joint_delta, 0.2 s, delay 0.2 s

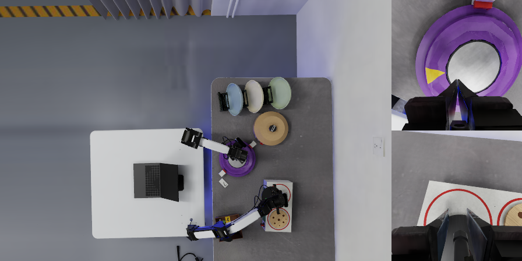R joints 29 129 121 -43 15 17, 538 -65 141, 64 5 -77, 10 -100 1, 26. L joints -20 85 56 -51 4 -64, 260 183 70, 11 -14 -98, 67 -72 18, 0. Camera 63 333 2005, -1 0 -100, 100 -2 -1

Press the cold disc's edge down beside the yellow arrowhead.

R500502505501500500499 L500500499497492500500
